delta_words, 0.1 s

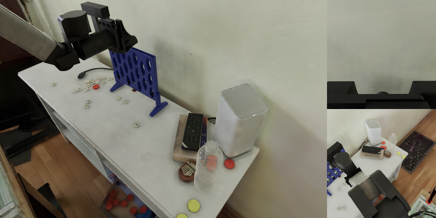R -125 302 664, 64 0 77, 77 -1 -64, 27. Camera 585, -3 69 72, 100 5 0

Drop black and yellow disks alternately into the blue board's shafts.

R right 1 down 4 away 1 tipaway 1 cw 1 close 7
